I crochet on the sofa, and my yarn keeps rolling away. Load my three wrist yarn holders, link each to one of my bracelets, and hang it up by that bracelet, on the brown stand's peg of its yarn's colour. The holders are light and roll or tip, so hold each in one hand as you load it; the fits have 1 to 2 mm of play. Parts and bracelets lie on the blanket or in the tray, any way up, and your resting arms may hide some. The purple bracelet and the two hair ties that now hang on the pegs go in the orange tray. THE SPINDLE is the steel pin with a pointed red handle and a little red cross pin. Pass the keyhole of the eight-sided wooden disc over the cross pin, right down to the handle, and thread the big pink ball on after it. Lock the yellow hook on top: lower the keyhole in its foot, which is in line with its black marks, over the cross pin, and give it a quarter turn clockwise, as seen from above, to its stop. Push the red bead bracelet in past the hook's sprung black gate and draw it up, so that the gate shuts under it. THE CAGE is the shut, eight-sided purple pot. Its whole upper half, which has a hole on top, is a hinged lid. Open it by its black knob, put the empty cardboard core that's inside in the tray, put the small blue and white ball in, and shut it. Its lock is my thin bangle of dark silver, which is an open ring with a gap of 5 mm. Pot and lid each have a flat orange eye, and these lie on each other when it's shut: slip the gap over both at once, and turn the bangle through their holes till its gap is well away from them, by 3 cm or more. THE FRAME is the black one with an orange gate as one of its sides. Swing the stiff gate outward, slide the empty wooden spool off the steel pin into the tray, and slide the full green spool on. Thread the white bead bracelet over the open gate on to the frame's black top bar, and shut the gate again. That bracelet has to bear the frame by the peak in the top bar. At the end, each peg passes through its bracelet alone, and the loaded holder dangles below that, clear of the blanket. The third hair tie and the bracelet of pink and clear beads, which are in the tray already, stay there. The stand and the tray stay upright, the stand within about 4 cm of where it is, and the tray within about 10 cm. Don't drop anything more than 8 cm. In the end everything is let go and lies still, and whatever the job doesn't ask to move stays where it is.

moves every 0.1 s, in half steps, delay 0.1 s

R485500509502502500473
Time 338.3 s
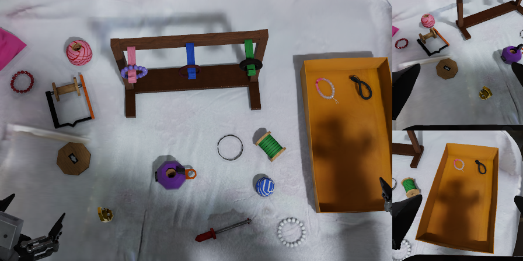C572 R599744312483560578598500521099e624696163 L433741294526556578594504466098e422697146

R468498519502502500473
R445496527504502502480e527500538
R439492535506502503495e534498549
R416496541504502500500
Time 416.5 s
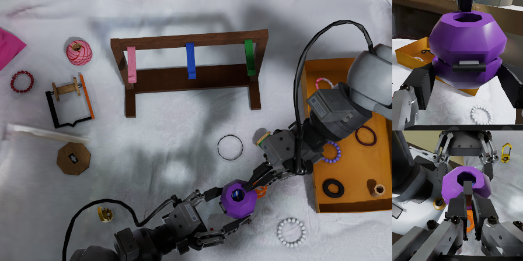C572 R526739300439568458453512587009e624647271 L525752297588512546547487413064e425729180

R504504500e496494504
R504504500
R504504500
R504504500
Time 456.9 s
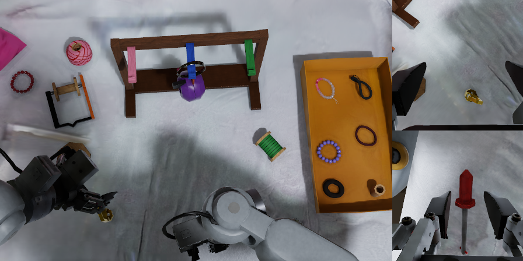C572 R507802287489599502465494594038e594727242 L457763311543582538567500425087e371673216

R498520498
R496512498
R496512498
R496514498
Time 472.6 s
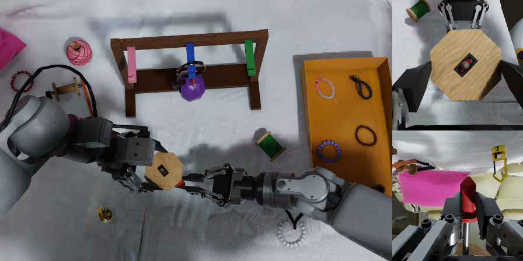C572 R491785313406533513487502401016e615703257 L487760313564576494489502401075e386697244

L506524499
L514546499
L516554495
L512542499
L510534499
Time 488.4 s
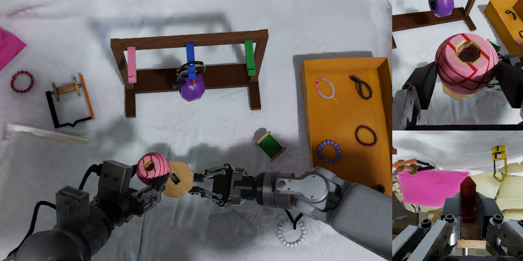C572 R491784313406532513487502401016e615703257 L483748312546561565589471464061e378692209

L503508514
L501506512
L499506508
L498504504
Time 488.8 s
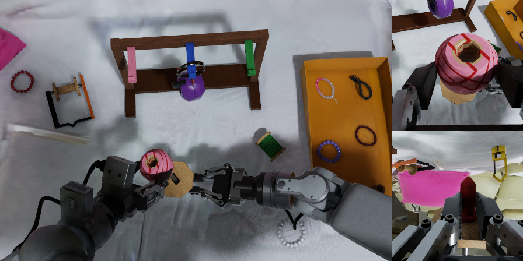C572 R491784313406532513487502401016e615703257 L484749314546561565589471464061e379695210

L498504502
L498502504
L498502504
L496502504
L496504502
L496504502
L496504502
L498502502
L498502502
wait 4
L500504502
L500506502
L502508500
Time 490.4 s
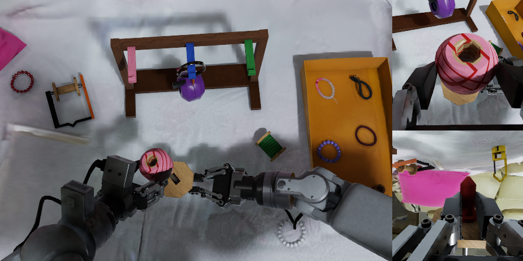C572 R491784313406532513487502401016e615703257 L484750314546561565589471464061e380696210

L504510500
L504510500
L504510500
L504512500
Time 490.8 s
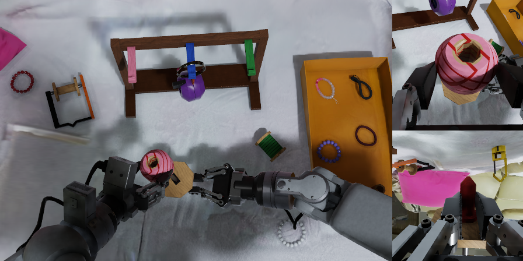C572 R491784313406532513487502401016e615703257 L484752314546561565589471464061e380697210

L504510500e499500508
L504510500e499500508
L504512500
L504512500
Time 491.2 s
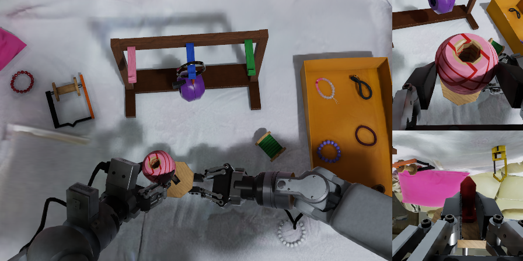C572 R491784313406532513487502401016e615703257 L485754314546561565589471464061e381698211

L502506500
hold
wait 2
L508520501
L514540499
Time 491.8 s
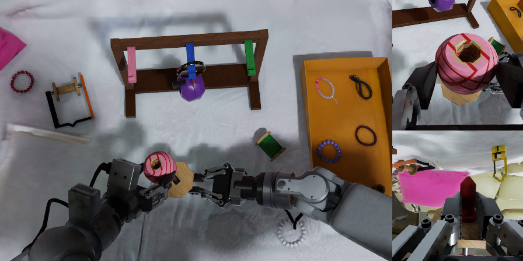C572 R491784313406532513487502401016e615703257 L486755314546561565589471464061e382699211

L514548497
L510540501
L508532501
L504518500
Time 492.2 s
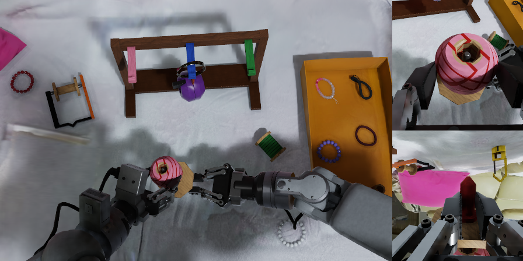C572 R491784313406532513487502401016e615703257 L488764314546561565589471464061e385704210

L504514500
L506514503
L506516501
L504514500
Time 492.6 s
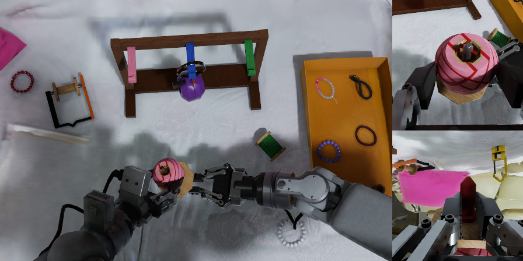C572 R491784313406532513487502401016e615703257 L489767314546561565589471464061e386706210

L504512500
L506512501
L506512503
L504508500
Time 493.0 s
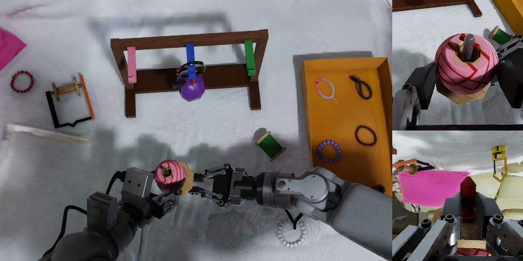C572 R491784313406532513487502401016e615703257 L490769314546561565589471464061e387708210

hold
hold
L500500500500502502514
L500500500500502502514
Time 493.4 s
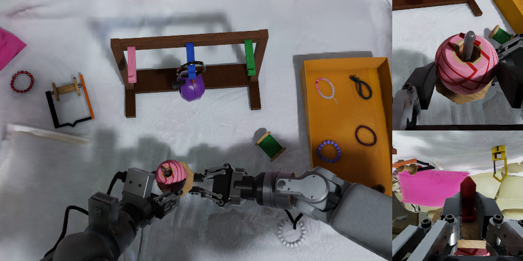C572 R491784313406532513487502401016e615703257 L490770314546561565589471464062e387708210

L500498500500500500513e504504494
Le505504492
hold
hold
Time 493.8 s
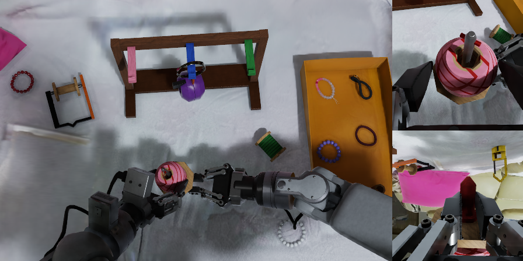C572 R491784313406532513487502401016e615703257 L490770314546561565589472464074e387708210

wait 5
L486482481
L471462461
L462454449500504504477
L461454444499506506477
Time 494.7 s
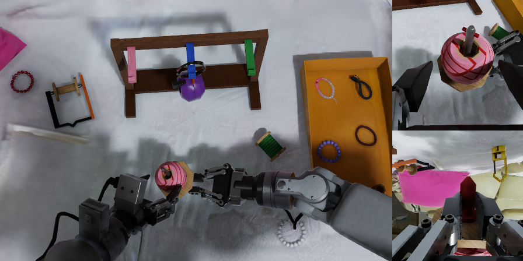C572 R491784313406532513487502401016e615703257 L486766309545562564589472464072e383701208

L463480463495516514483
L467508481492524521495
L462520497494524526500e486470523
L460526499494524526500
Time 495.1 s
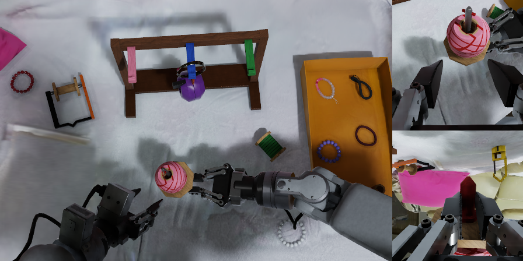C572 R491784313406532513487502401016e615703257 L479764302546569555586480453052e375686210

L460526501492524525500
L458526500492524527500
L458526500492526527500
L458526498492526525500e495484536
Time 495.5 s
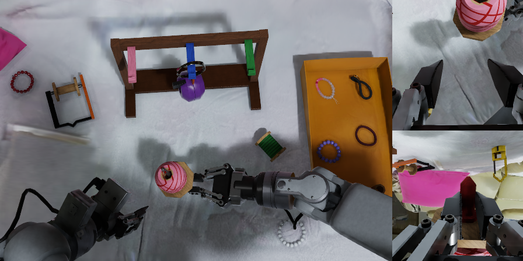C572 R491784313406532513487502401016e615703257 L472769300541581542578492438052e374683215

L458526500494524526500e492468551
L458526498492524527500
L458526498492524527500
L452526500491526529500
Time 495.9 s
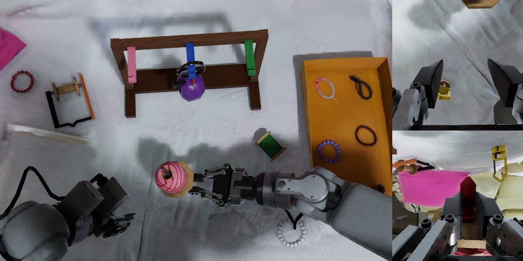C572 R491784313406532513487502401016e615703257 L466774298534589531566501425052e373677225

L448528500491528531500e509412603
L442530499491530533500e520400616
L434530498491532537500e530398619
L428528502491532537500e540400616
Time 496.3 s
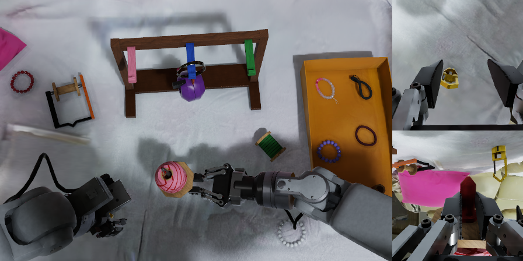C572 R491784313406532513487502401016e615703257 L462779296524595521552505415052e375665242

L431524506493528534500e544416598
L447518510496520526500
L472514502495514516500
L478510502497510512500e529470543
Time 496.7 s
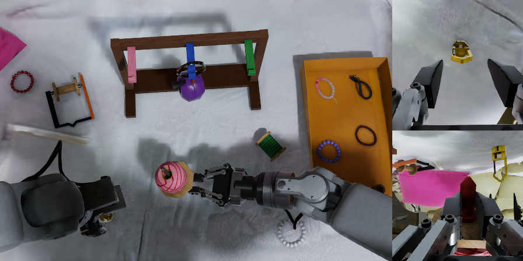C572 R491784313406532513487502401016e615703257 L452783296508599512534509406052e383652259

L486506505499504508500e520478528
L492502505
L496500506
L496500504
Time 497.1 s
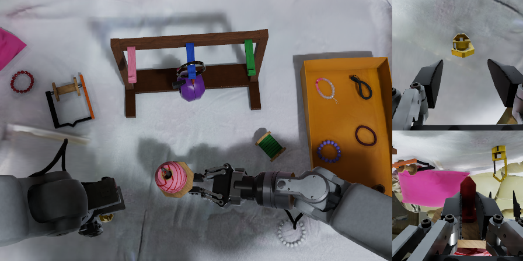C572 R491784313406532513487502401016e615703257 L450784296504599511530509405052e386649264

L496500504
L496500504
L498500504
L498500504
L496500504
L496500504
L498500504
L498500504
L498500504
L498500504
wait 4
L494510497505492488500
L489522493508484477500
L479532482506480472500
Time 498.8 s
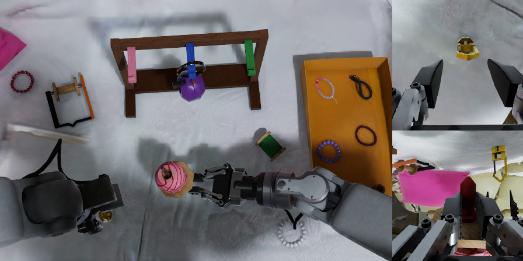C572 R491784313406532513487502401016e615703257 L450785297510599514534510407052e383649261

L481530484508480473500e469510441
L481530486508480473500e475512444
L481530488508482473500
L490542497506488482500
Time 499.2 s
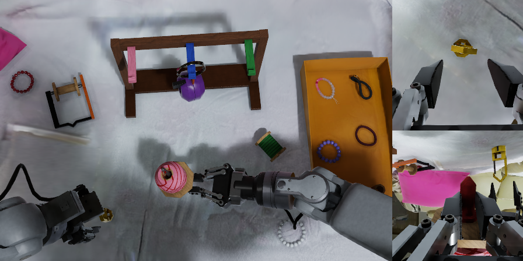C572 R491784313406532513487502401016e615703257 L447791295527593523549507413052e377653249

L498550500501492492500
L506534504
L504528504
L508526505
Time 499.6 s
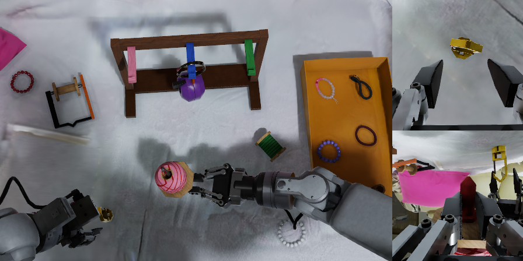C572 R491784313406532513487502401016e615703257 L447798295532591526553505416052e378657251

L508524505e509520515
L504520502e505518508
L504518502
L502510502
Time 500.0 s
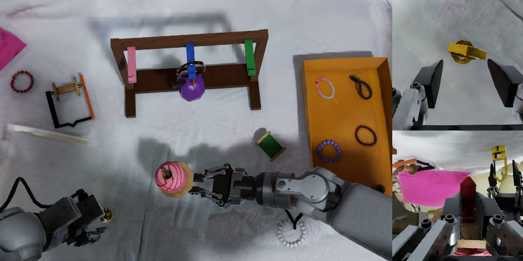C572 R491784313406532513487502401016e615703257 L449802296532591526553505416052e380660254

L502510502
L504512500
L506512501
L504512500
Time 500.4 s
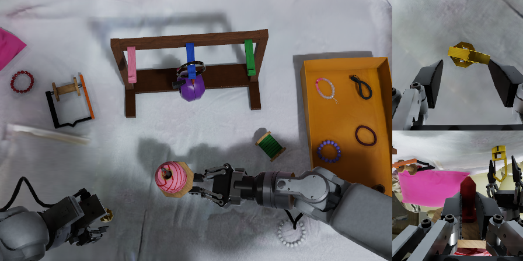C572 R491784313406532513487502401016e615703257 L449804297532591526553506416052e381661256

L502508502500500498460
L500504500500500500460
L500502498500500500460
L502500496500500500477
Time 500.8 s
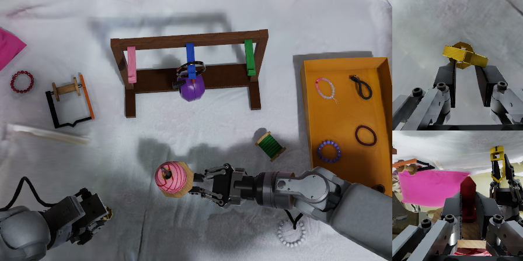C572 R491784313406532513487502401016e615703257 L450806298532591526554506416023e381662257

L502500496500500500491
L502500496
L503500494
L503500494
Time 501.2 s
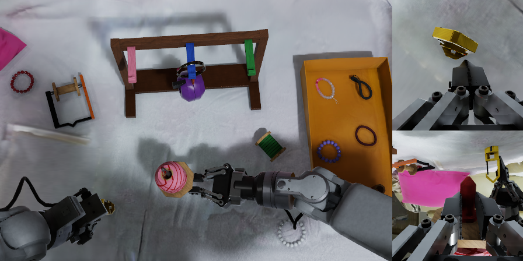C572 R491784313406532513487502401016e615703257 L449806298531591527554506416000e381662257

L503500494
L503500494
L503500494
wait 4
L500500500500500500540
L500500500500500500540
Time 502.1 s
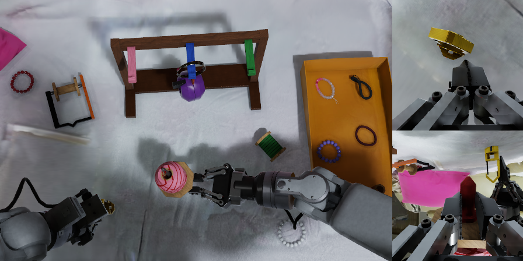C572 R491784313406532513487502401016e615703257 L450806297532591526554506416003e381662257

L500500500500500500540
L500500500500500500525
L500500500500500500513
L500500500500500500505
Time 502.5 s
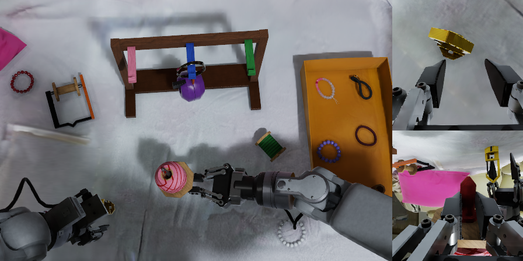C572 R491784313406532513487502401016e615703257 L450806297532591526554506416048e381662257

hold
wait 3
L493478493
L483454487
L483438485
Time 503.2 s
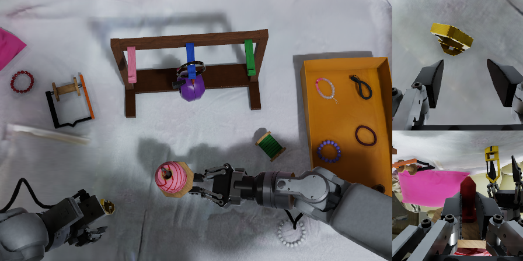C572 R491784313406532513487502401016e615703257 L448803296531591526554506416051e380660254

L487434483
L491444485e469486417
L493456489e476496426
L498474498
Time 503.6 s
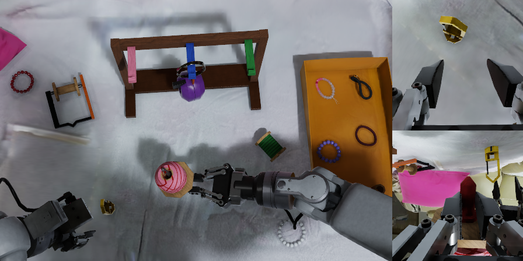C572 R491784313406532513487502401016e615703257 L444792293531591526554506416051e374655240

L504490502
L504496502
L502498502
L502498502
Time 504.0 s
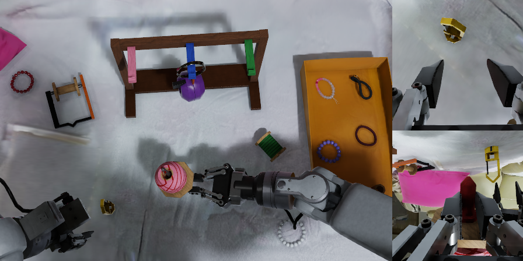C572 R491784313406532513487502401016e615703257 L444790292532591526554506416051e372655235

L502498504
L502498504
L502498504
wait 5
L507500507497510510500
L515500515496520520500
L522494524498526522500
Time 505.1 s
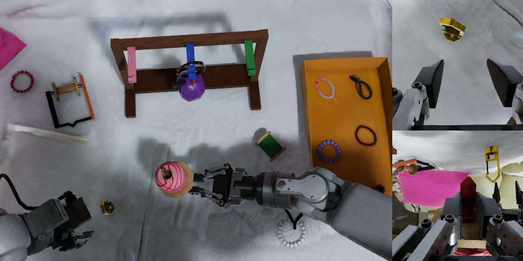C572 R491784313406532513487502401016e615703257 L445790293528593523549507413051e374655240

L520496520498526524500
L520498520498526524500
L522496520498526524500
L518498520498524524500
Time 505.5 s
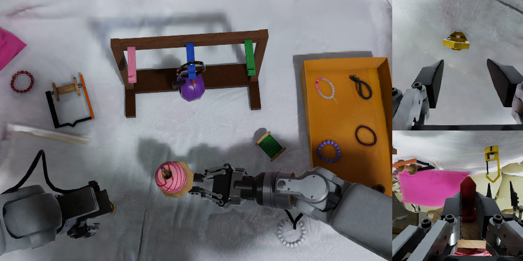C572 R491784313406532513487502401016e615703257 L448790297515597517531512406051e381653256

L518498522498524524500
L512522519499518516500e567482584
L507538517499510508500e562490574
L491534509499504506500
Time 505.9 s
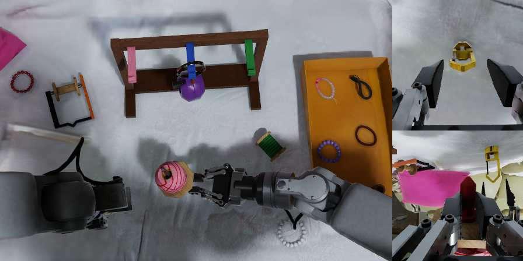C572 R491784313406532513487502401016e615703257 L453792301505599515515514402051e392650272

L493528507
L498528504e530502529
L498528504e535496533
L495520508
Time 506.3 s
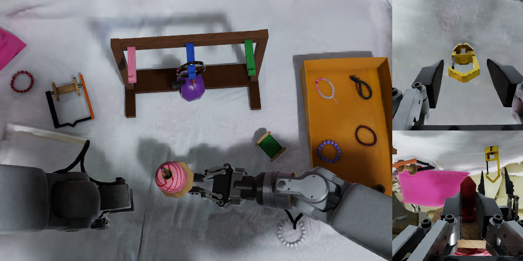C572 R491784313406532513487502401016e615703257 L453797301504599514514513402051e397651278

L494516505
L496512502
L498512502e528492522
L500514504e536490527
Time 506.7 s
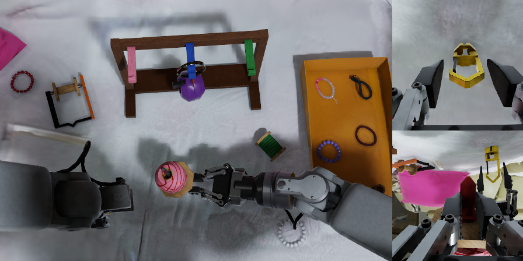C572 R491784313406532513487502401016e615703257 L452800302503599514514514402051e401651281

L496512506
L494514505
L498510502502498502460
L498504500502500500460e511498507
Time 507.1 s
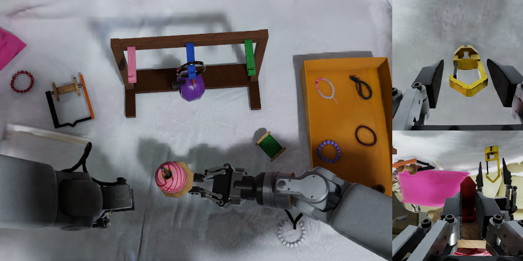C572 R491784313406532513487502401016e615703257 L452803303503599515514514402046e405651284

L500500498500500500460e509494507
L498500498500500500469
L500500500500500500469
L502500500500500500469
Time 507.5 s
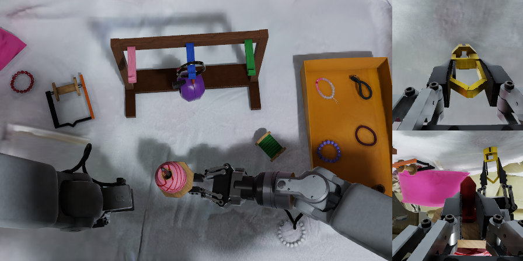C572 R491784313406532513487502401016e615703257 L452803303503599515514514402032e407650285

hold
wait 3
L500488500
L500474500500502500490
L502458500
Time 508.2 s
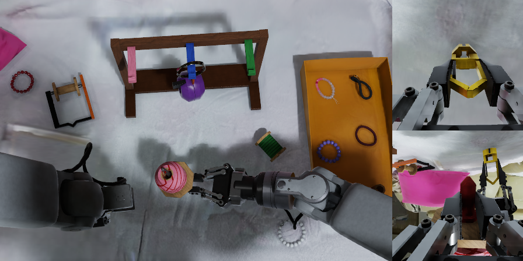C572 R491784313406532513487502401016e615703257 L452801303503599515514515402032e407649285

L502452498500504498490e503450494
L516440505500516496490e512434497
L525434510500528496490
L531430517501534494490
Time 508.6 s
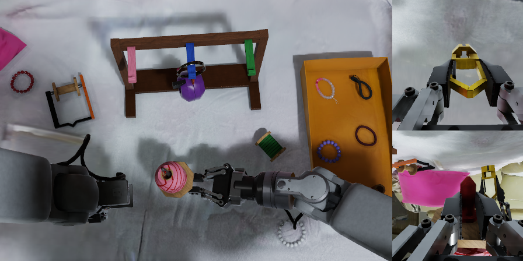C572 R491784313406532513487502401016e615703257 L454791304505599515506514401032e407638284

L529432514501536494490
L527432518503536494490
L529432516501534494490
L527430516501534494490
